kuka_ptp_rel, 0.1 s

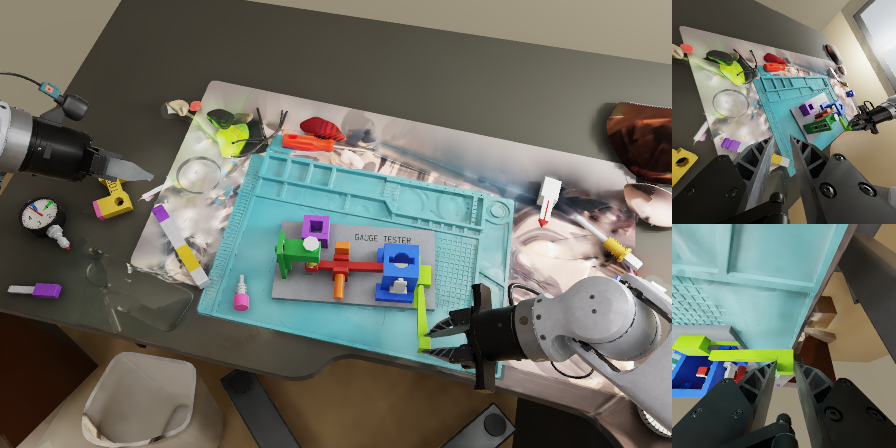R joints 122 32 -152 -105 -157 -14 -50, 311 -59 45, -5 71 -70, -100 -7 -1, 18. L joints -10 -18 35 -64 -81 37 -62, 446 373 167, 27 -65 -71, -41 -75 52, 19. Camera 83 40 790, 47 7 -88, 16 -99 0

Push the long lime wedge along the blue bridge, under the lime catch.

R: PTP_REL {A1 -0.06, A2 0.20, A3 -0.12, A4 0.33, A5 -0.16, A6 0.20, A7 0.02}
R: GRIP(0.0)
L: GRIP(18.9)
